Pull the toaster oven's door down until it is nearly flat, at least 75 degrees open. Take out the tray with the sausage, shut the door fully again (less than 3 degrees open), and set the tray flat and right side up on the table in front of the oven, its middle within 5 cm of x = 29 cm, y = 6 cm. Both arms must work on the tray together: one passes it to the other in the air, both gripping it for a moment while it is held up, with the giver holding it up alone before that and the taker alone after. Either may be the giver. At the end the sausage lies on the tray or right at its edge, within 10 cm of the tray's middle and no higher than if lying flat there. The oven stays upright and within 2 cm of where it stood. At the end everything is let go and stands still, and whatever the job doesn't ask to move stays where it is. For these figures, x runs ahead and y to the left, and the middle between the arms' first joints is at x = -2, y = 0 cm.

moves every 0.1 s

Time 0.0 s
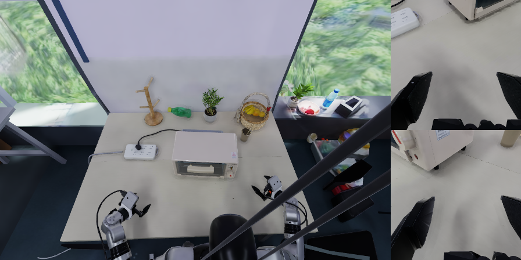C552 R572731350447537576582499557082e586716271 L438723327544557570582507443082e441702256

R493496498503499496500
R485492497506498492500
R473486494511496486500
R465483493514494482500
R457478491518493478492
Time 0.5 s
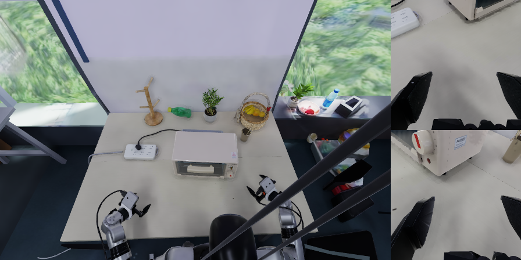C552 R563727348450536579577478559080e586717269 L438723327544557570582507443082e441702256

R453476490520493475492
R448474489521492472491
R446474489522492470495
R445474492523492469493
R445477493523492470495
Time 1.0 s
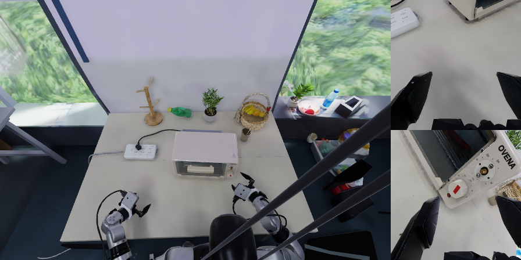C552 R540715346453530583549431553067e585715276 L438723327544557570582507443082e441702256

R449481495522493471492
R453486496520494472495
R460490498518496475494
R463492498516496477500
R472495499512497481495
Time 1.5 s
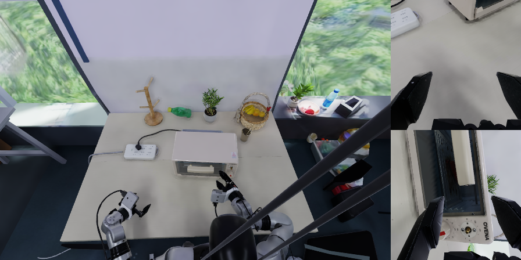C552 R519706345453523586512406531058e578706297 L438723327544557570582507443082e441702256

R479496501510499485500
R490499501506500492500e487498509
R497499502503501497500e494504501
R501496502503501500500
R500493502503501501500
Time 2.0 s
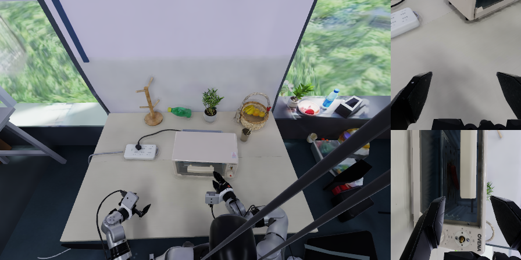C552 R516707345455524586500404527056e573704301 L438723327544557570582507443082e441702256

R500494502
R500495502
R500495502
R500495502
R500495502
R500495502
R500495502
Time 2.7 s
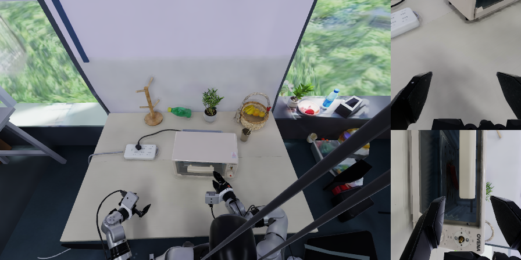C552 R516706345455523586501404526056e573704301 L438723327544557570582507443082e441702256

R500495501
R500496501
R500496501
R499496501
R500496501
R500496501
R500496501
R500496501
R500496501
R500496501
R494498510502500501494
R488501518502500501494
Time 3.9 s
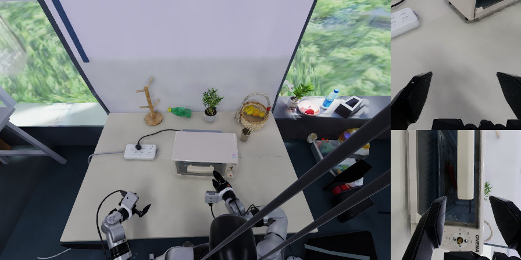C552 R515706347455522586501403525052e573704302 L438723327544557570582507443082e441702256

R484504525501500500489
R484505526500500500492
R489503520
R494499513
R497496506502500501494
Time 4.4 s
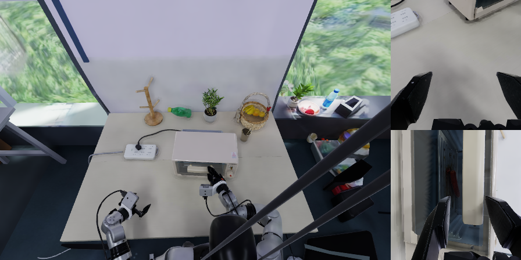C552 R510710355455524586500404527041e568706302 L438723327544557570582507443082e441702256

R498495503502500501494
R499494502502500501488
R499495502501500501488
R499496501501500501488
R498498500500500500488
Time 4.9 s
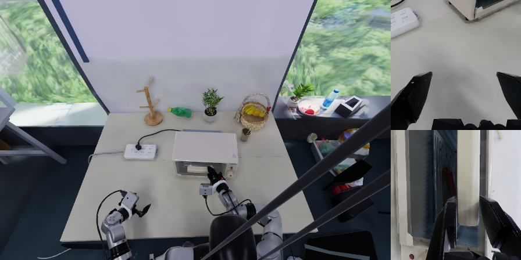C552 R510708355455522587501403525027e568706303 L438723327544557570582507443082e441702256

R498499500500500500488
R499499500500500500494
R499499500500500500494
R498500494503500500494 L503499502503502503500
R498501488506500500504 L505498504506505505500
